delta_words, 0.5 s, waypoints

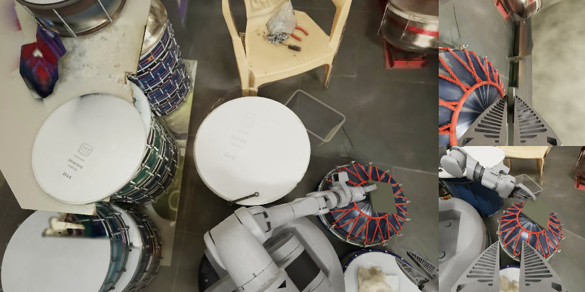R 592 1091 -81, -23 79 57, 92 -1 38, 41. L 586 1218 203, 86 44 25, 46 -89 -2, 11. Base. Camera 1204, -8 94 32, 100 8 0

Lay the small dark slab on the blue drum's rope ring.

R tipaway 0 open 1 L right 5 near 3 cw 1 close 11 B500500500
